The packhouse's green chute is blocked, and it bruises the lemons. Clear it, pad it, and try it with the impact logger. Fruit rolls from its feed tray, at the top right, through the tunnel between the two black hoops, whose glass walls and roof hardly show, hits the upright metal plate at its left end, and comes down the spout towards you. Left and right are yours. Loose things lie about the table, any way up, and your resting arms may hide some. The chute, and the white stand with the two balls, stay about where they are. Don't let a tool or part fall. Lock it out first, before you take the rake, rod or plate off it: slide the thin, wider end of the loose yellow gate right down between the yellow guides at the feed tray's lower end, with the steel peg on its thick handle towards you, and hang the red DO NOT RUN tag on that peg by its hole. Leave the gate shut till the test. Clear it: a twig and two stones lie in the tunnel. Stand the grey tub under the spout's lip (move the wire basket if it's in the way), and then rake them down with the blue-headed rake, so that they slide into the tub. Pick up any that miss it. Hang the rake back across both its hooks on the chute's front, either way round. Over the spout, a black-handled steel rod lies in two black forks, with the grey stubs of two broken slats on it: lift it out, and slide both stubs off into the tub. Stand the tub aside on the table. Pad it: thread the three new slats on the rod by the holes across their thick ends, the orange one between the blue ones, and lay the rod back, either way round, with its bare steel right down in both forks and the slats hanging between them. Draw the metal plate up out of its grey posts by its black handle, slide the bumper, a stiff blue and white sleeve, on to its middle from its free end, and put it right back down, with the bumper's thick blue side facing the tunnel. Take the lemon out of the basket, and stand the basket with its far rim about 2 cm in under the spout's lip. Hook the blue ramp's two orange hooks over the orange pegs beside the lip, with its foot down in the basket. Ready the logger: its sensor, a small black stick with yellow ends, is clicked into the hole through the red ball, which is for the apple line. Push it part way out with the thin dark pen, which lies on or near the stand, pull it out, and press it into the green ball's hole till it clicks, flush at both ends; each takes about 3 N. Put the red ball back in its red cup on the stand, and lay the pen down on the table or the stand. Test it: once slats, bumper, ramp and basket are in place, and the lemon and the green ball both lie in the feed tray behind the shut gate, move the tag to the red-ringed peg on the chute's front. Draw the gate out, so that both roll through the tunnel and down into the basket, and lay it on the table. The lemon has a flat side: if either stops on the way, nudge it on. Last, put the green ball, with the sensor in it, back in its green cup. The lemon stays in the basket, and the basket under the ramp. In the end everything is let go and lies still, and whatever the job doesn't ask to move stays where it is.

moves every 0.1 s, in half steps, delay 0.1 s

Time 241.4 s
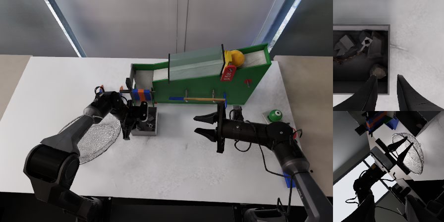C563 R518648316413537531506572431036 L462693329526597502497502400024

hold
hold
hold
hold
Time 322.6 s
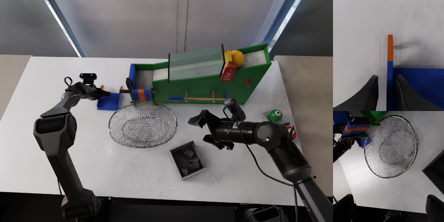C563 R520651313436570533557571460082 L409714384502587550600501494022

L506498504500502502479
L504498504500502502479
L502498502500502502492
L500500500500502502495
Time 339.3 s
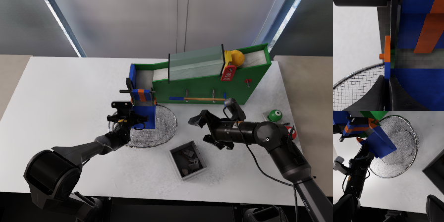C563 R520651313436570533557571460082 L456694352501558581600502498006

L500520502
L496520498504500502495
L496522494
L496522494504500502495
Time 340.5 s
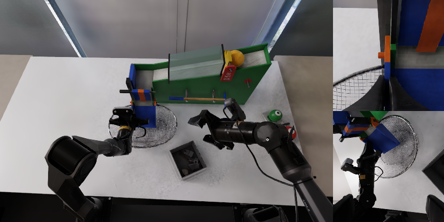C563 R520651313436570533557571460082 L457698353501544590600501498006

L496514496
L496514496
L496514496
L498512496
L498512496
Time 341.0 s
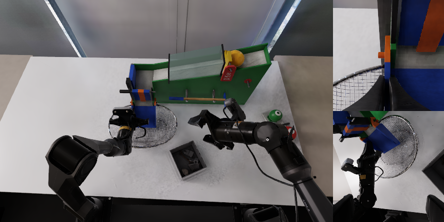C563 R520651313436570533557571460082 L457699353501543590600501498006

L496512496
L496512496
L498512496
L498512496
L498512496
L498512496
L498512496
L496496496486500503496
L494482496476500503496
L494472492468502504496
L494462492470502502496
L491468483480506499496
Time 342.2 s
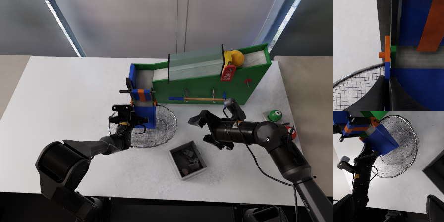C563 R520651313436570533557571460082 L456696352500556583600503497006

L491478477490510499496
L490486475498512498496
L493492478500510500496
L493496478500508500496
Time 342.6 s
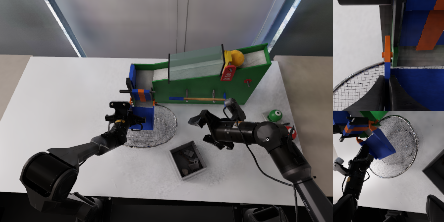C563 R520651313436570533557571460082 L455694349505559580600503492006

L493494478500506500496
L491494477500508498496
L491494477500508498496
L491494479500508498496
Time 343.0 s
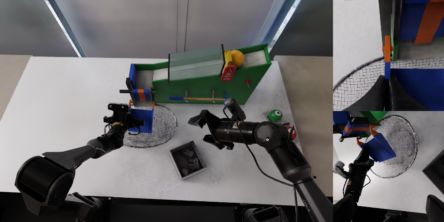C563 R520651313436570533557571460082 L454693346508559580599502488006

L495494484
L495496488
L495496490
L496496492
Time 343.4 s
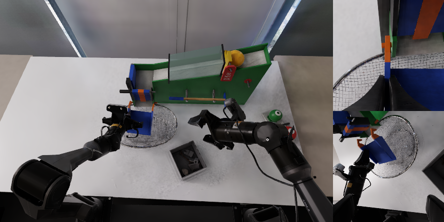C563 R520651313436570533557571460082 L454693345510560580599502486006

L496494494
L496494494
L496496494
L498500496
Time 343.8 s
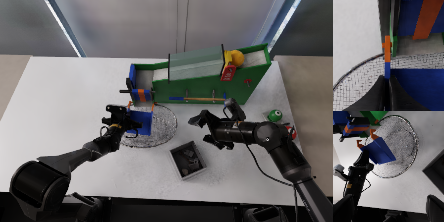C563 R520651313436570533557571460082 L453693344510559580599502486006

hold
hold
hold
L501500510
L503500520
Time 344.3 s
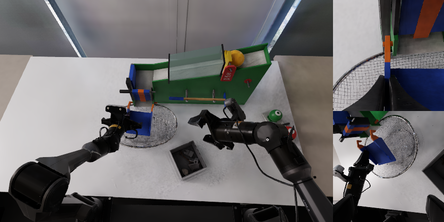C563 R520651313436570533557571460082 L453693344510560580599502486006

L504500526
L506498530
L506498526
L511498519
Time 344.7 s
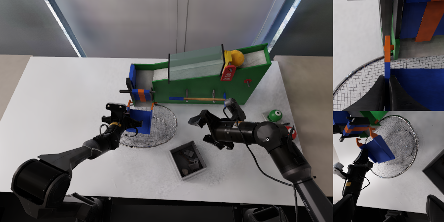C563 R520651313436570533557571460082 L453693347510560580599502486006

L517498513
L517498511
L515500509502494500495
L514500507502488500495
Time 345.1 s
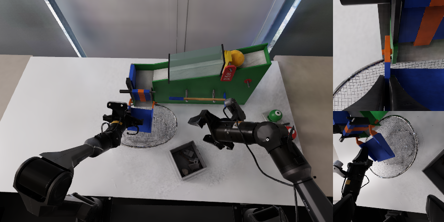C563 R520651313436570533557571460082 L455693348510560579599502486006

L512498507502482500495
L511496509502478500495
L507496510502484502495
L505496510502492502495
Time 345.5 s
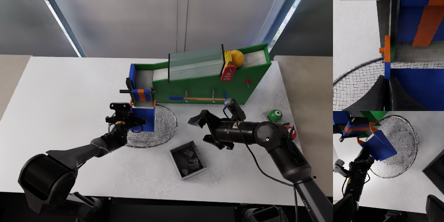C563 R520651313436570533557571460082 L456693348502560580600502496006

L503496510
L505496510
L505496510
L504496508
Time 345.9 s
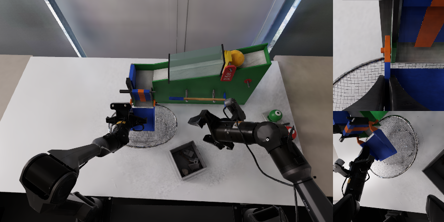C563 R520651313436570533557571460082 L456693348501560580600502497006

L504496506
L502498504
hold
hold
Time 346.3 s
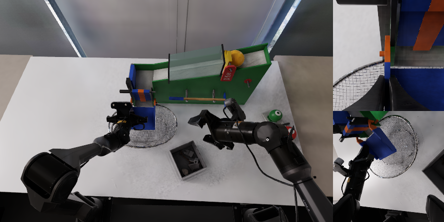C563 R520651313436570533557571460082 L456693349501560580600502498006

hold
L497504510
L493506522502498500495
L497514518504500500495
L501520510
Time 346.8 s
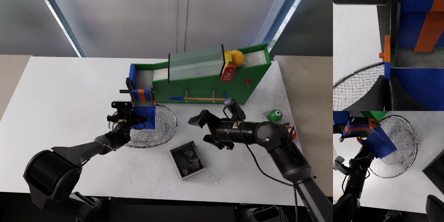C563 R520651313436570533557571460082 L456694351500559581600503498006

L500516504
L498518498504502500495
L496520496506502500495
L496522494
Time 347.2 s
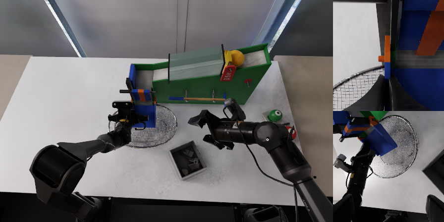C563 R520651313436570533557571460082 L457696353501556583600502498006

L498520494508500500495
L498522494512500501496
L496522494516500501496
L496524496516500501496
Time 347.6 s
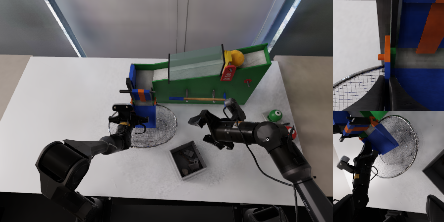C563 R520651313436570533557571460082 L457697353501549587600502498006

L498520496508500502496
L498518496
L498516496
L498514496
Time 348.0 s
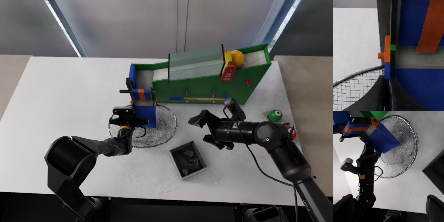C563 R520651313436570533557571460082 L457698353501544590600502498006

L496514494
L496514494
L498514496
L498514496
L498512496
L498512496
L498512494
L498512494
L498512494
L496498496486500501496
L492482496476500501496
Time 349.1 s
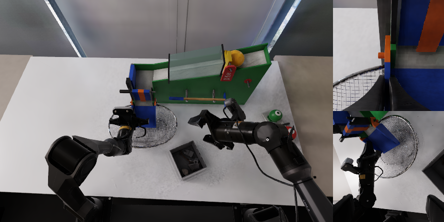C563 R520651313436570533557571460082 L456699353501545589600502498006

L494472492468502502496
L493462490470502502496
L493468482482506499496
L493474476492510498496
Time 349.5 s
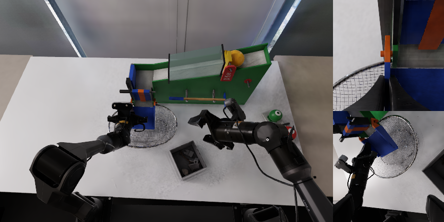C563 R520651313436570533557571460082 L455695350501560580600503496006

L491482477500510496496
L493490480500508498495
L493492482500506498495
L493490480502506498495
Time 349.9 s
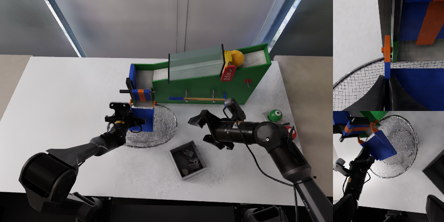C563 R520651313436570533557571460082 L455695348505561579600503491006

L491488479502508498495
L491488479502508498495
L493488480502508498495
L495490486
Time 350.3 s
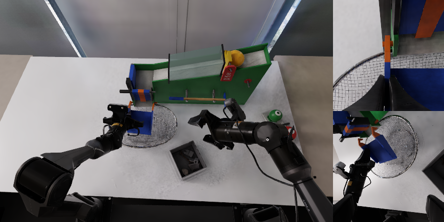C563 R520651313436570533557571460082 L454694345509561579599503487006

L498490492
L498490494
L496490496
L496490496
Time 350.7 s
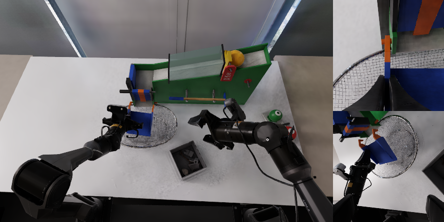C563 R520651313436570533557571460082 L454694345510561579599503485006

L496490496
L498492496
L498496496
hold
